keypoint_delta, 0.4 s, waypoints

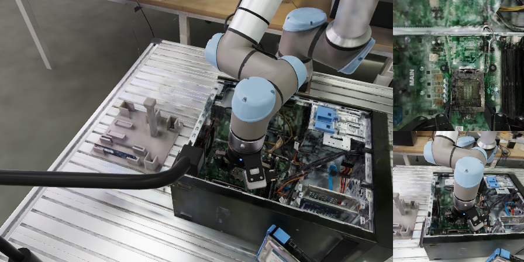R 110 682 426, 2 100 6, 95 0 -32, 49. Camera 721, 0 76 65, 100 0 0

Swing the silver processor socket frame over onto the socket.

R500500500532501489467501511
